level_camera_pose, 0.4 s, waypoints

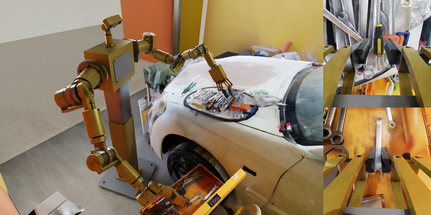R 164 1131 642, 53 81 26, 58 -12 -81, 10. L 473 694 1165, 53 80 -28, 64 -60 -49, 31. Camera 787, 0 56 83, 100 0 0
R541783411553581526558488419010 L618673541553580472564440451031

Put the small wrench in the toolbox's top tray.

R541783410553581526558488419028 L620675540554580473565441453030
